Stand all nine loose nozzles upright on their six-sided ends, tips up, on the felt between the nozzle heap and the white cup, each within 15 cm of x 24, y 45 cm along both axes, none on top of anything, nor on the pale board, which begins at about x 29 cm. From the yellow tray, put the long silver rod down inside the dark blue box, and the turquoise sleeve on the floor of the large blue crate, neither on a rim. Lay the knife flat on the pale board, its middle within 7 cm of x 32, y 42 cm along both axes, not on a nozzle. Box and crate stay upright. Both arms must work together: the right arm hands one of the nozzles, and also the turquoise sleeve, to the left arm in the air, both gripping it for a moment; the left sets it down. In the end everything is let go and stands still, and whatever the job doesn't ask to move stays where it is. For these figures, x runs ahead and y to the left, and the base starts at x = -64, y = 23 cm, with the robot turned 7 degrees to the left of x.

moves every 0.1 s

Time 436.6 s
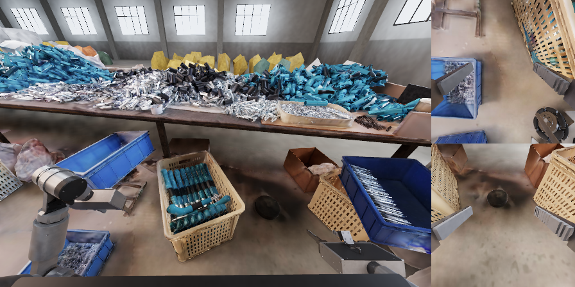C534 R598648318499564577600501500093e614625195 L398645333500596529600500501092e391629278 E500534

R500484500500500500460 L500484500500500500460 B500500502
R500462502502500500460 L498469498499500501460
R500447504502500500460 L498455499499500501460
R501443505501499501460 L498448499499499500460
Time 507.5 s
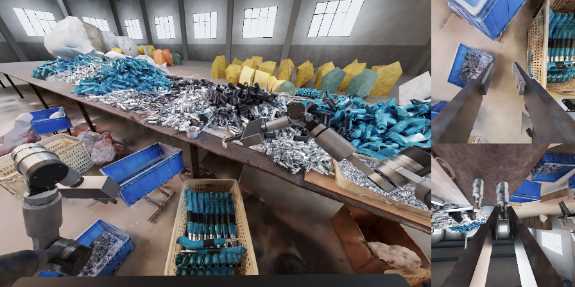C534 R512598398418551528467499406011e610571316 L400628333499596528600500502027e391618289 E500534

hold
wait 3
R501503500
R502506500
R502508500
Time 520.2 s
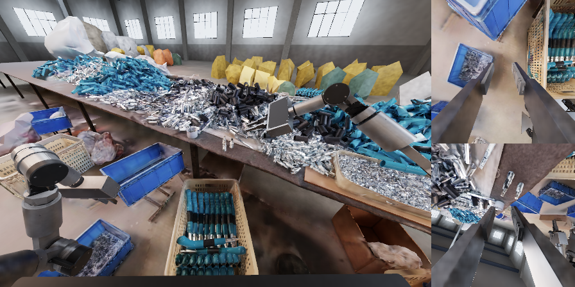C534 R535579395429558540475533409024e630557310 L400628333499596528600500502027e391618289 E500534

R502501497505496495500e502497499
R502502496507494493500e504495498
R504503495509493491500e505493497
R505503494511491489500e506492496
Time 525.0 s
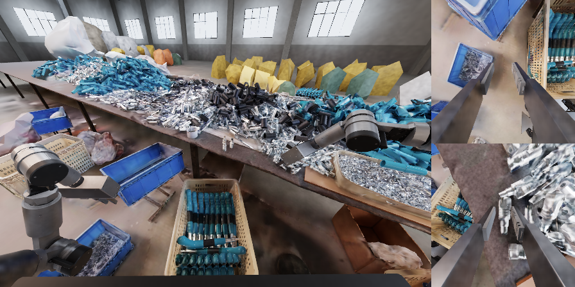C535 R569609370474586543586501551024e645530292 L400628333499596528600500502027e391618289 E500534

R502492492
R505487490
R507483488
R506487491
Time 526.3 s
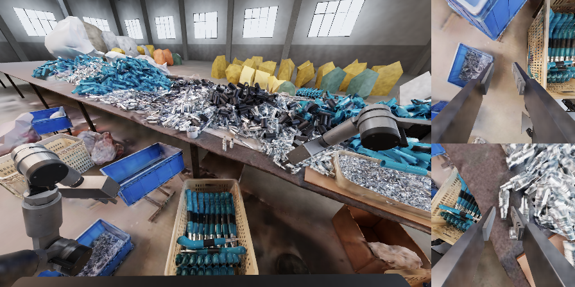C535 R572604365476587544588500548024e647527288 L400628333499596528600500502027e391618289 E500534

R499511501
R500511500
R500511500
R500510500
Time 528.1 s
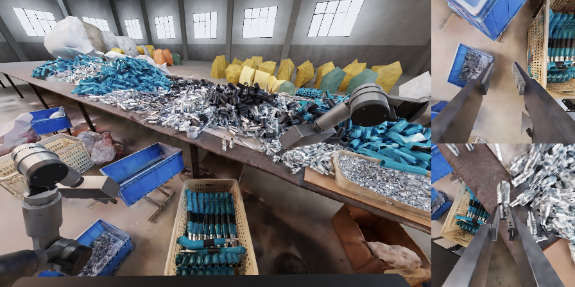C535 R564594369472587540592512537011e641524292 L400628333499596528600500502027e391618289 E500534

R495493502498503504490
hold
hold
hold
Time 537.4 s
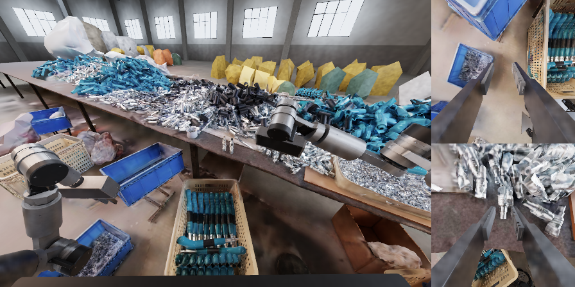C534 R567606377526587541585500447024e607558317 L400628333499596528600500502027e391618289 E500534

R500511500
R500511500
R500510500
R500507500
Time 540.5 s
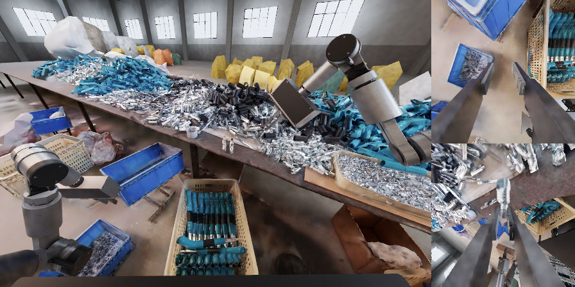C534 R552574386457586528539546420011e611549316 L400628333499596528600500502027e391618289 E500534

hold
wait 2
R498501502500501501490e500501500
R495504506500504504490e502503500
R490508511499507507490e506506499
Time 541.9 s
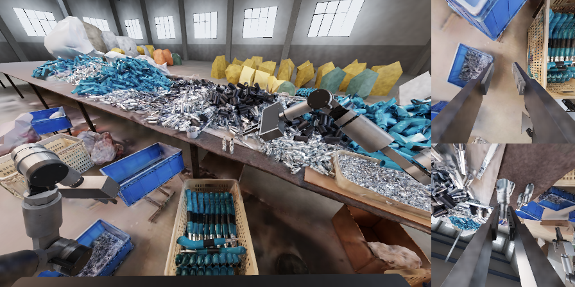C534 R532589400432562541470528409011e623561313 L400628333499596528600500502027e391618289 E500534

R489519505488514519490e513512494
R492518503489512517490e512511494
R495515502490511515490e511509494
R497512501493508511490e508506496
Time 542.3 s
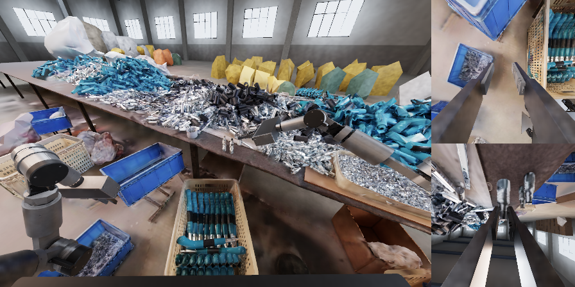C534 R529595401426551544450503413011e628565311 L400628333499596528600500502027e391618289 E500534

R499507501496504506490e504504498
R500503500e501502499
hold
hold
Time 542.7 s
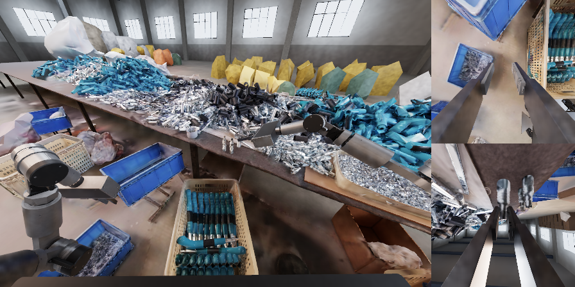C534 R528597401426550544448499414011e629566310 L400628333499596528600500502027e391618289 E500534

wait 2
R501503501
R501506501
R500508500
R500509500
R500509500
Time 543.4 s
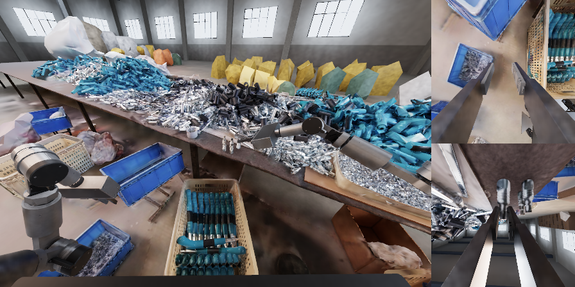C534 R528600401425549544449499414011e629567310 L400628333499596528600500502027e391618289 E500534

R500508500
R500506500
R500504500
R500502500500500499514
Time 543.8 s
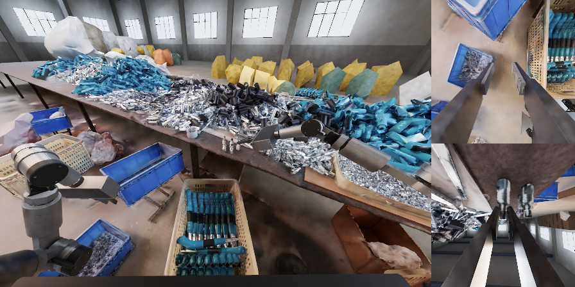C534 R528602401425549544449499414012e629568310 L400628333499596528600500502027e391618289 E500534

R500501500500500499514
R500501500500500500511
hold
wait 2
R502495499
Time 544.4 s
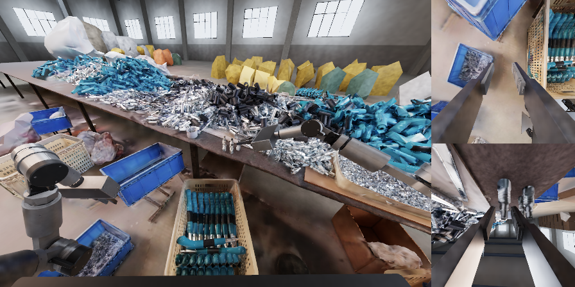C534 R528602401426550544448499414023e629568310 L400628333499596528600500502027e391618289 E500534

R503490498
R507482495499500498500
R511475493498500497500
R516472492495501492500
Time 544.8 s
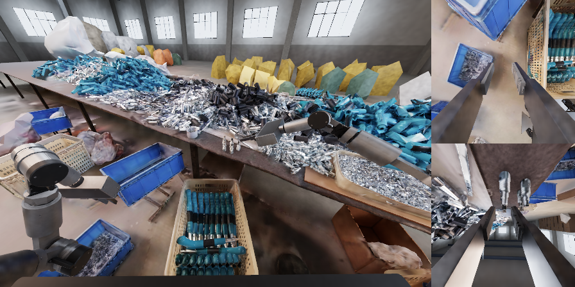C534 R533595399428555543448499415023e630561309 L400628333499596528600500501027e391618289 E500534

R519473490491502487500
R520472488489503485500
R519471488489503485500
R517474488489502484500
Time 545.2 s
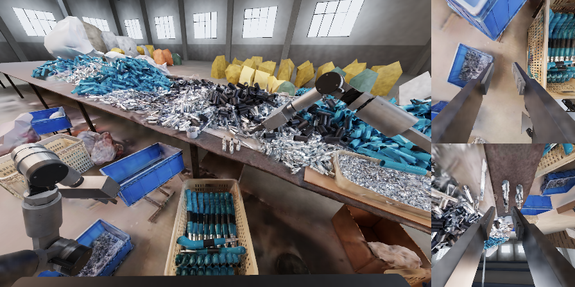C534 R542582394444575535444497417023e622543311 L400628333499596528600500501027e391618289 E500534

R516475489489502484500
R513481492489503485500
R508483493490503485500
R506489495492502488500
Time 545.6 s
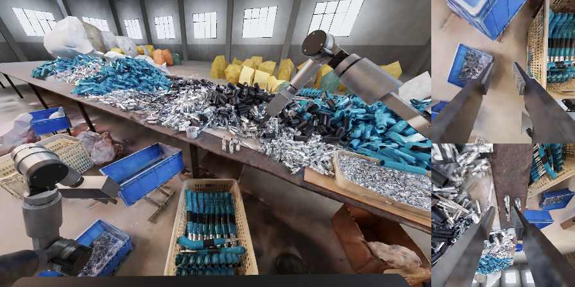C534 R548574391465590524440498420023e601528312 L400628333499596528600500502027e391618289 E500534

R501494496494501492500
R501497498497501496500
R497499497e501495502 Le497497492
Re514498505 Le497497492
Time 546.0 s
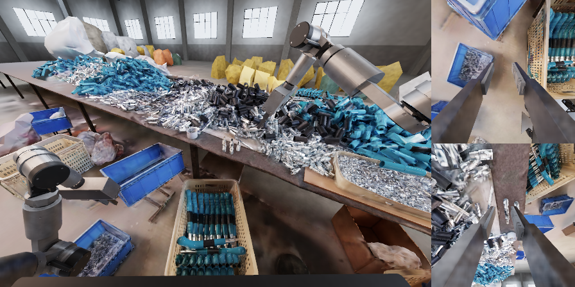C534 R548574390470593521440498420023e586524310 L400629333499596528600500502027e391619288 E500534

hold
hold
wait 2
R506509496497502497500e497503501
R523532486491506487500e499513506
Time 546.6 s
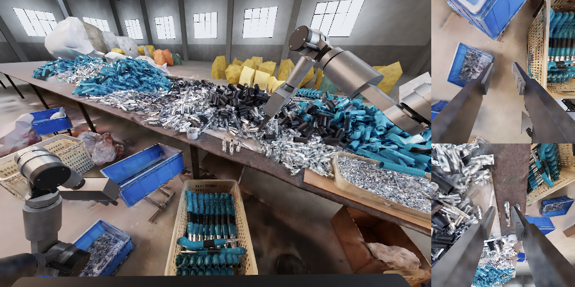C534 R545575392472594520438498422023e582523312 L395628337500596528600500500027e385617292 E500534

R543553473486511476500e503525511
R557558467486515470500e510532513
R557549467489515469500e507534511
R550535473493512472500e504530509
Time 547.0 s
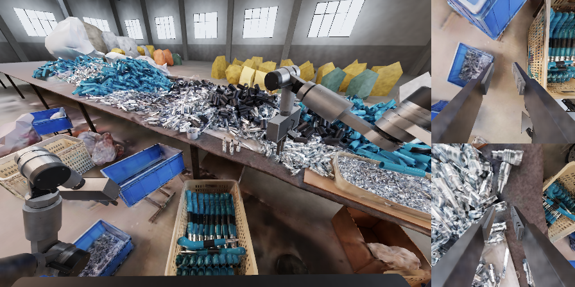C534 R569599378520598501424516437023e584537318 L395628337500596528600500500027e385617292 E500534

R530519483497507482500e501519505
R511507493499503493500e501508502
R502501498
hold
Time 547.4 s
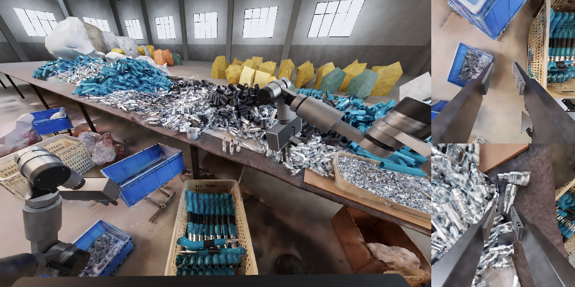C534 R574602375531595498424524440023e584541319 L395628337500596528600500500027e385617292 E500534

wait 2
R500502500498500499500
R500505500497499498500
R499508500498499498500
R499509501498499498500
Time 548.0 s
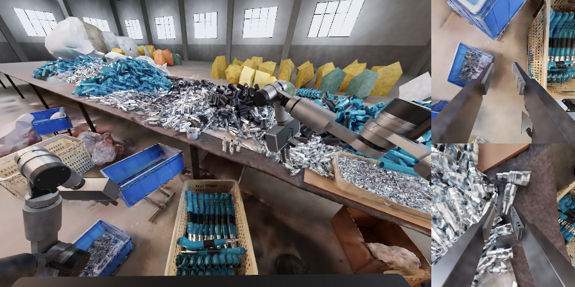C534 R574604375533594496425524438023e580542319 L395628337500596528600500500027e385617292 E500534

R500509500
R499509500
R499509500
R500509500
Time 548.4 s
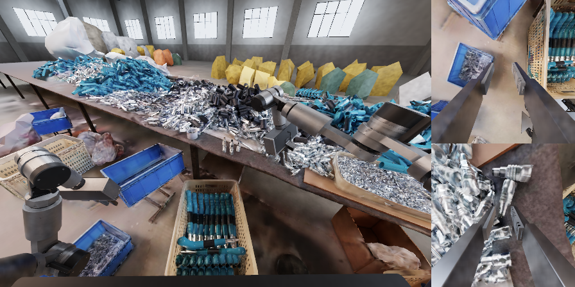C534 R574608375534594495425524438023e579544319 L395628337500596528600500500027e385617292 E500534

R500506500
R500503500
R500502500500500501476
R500500500500500500476
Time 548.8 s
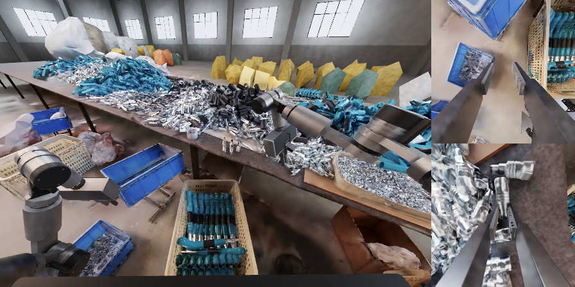C534 R574610375534594495425524438013e580545319 L395628337500596528600500500027e385617292 E500534

R500499500500500500486
R500500500500500500489
R501500500500500500489
R500499500500500500489
R498486501
R496474501500499501490
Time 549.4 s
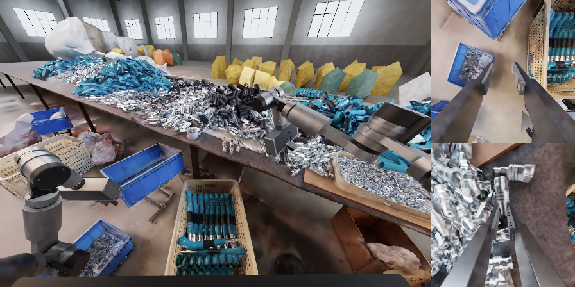C534 R575609375534594494425523438011e579544319 L395628337500596528600500500027e385617292 E500534

R486466504501494505490
R477462507503489509490
R482472506503490508490
R489484504502492506490e508491498
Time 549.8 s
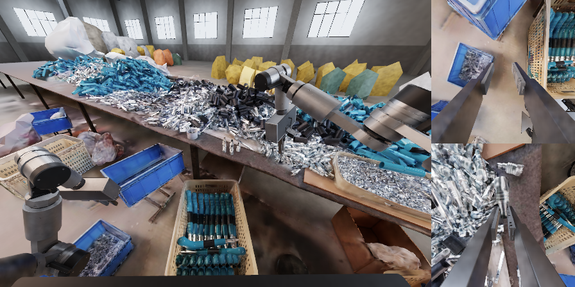C534 R567594377524597502432518429011e577535316 L395628337500596528600500500027e385617292 E500534

R496492502501496503490
R499497501
R500500500
hold
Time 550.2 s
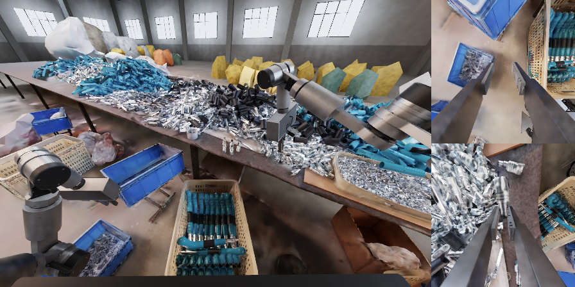C534 R566593377522597503433517427011e578534316 L395628337500596528600500500027e385617292 E500534

hold
hold
R498500500500499501490e498500500
R492503499499497503490e497502501
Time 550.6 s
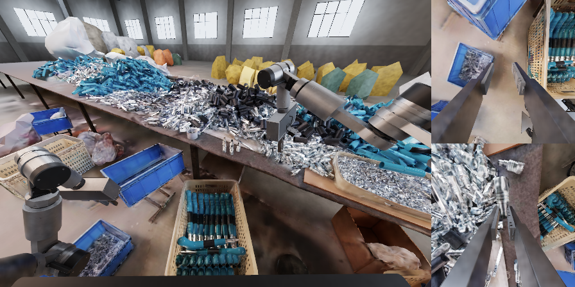C534 R565593377521598503434516427011e579535317 L395628337500596528600500500027e385617292 E500534

R483508497497494505490e495505501
R475512496496491507490e494509502
R468514494496489510490e495513503
R462515493495488512490e497515504
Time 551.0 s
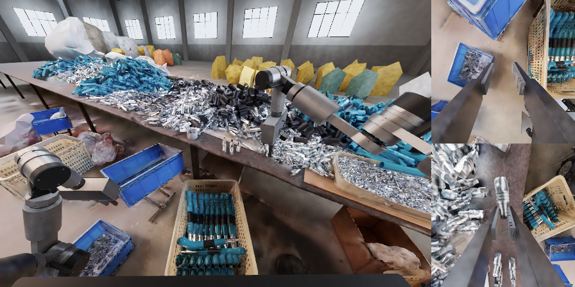C534 R554598375508600499444504417011e577539318 L395628337500596528600500500027e385617292 E500534

R459514492495486514490e494516503
R455513490496485517490e499520504
R452509490496485519490e498522504
R453505491497485520490e494521503
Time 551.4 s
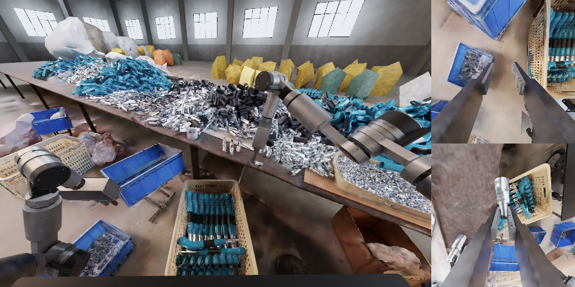C534 R534603371483598492466487407011e576548319 L395628337500596528600500500027e385617292 E500534

R453502492498485523490e497524503
R457497495499487524490e498524502
R462493497500489524490e497525501
R467489501502491525490e498526501
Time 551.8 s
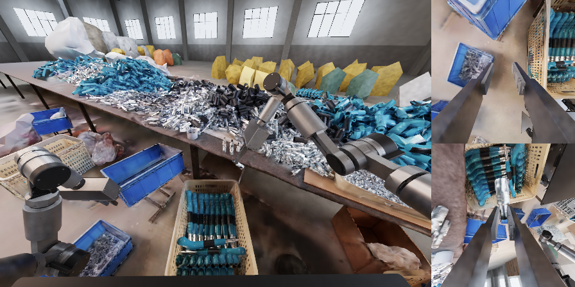C534 R515602369452586485492478403011e574558320 L395628337500596528600500500027e385617292 E500534

R473487505503493525490e499527500
R481487509504496525490e499526499
R489487512505498524490e500527499
R497489516505500522490e501524498
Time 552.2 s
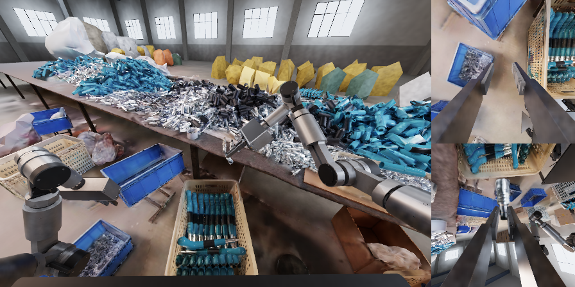C534 R508596373425564486505485401011e573569320 L395628337500596528600500500027e385617292 E500534

R503491518505503520490e500521497
R510493520505505519490e500524497
R514497520505506517490e501521496
R518500520505507515490e501520496
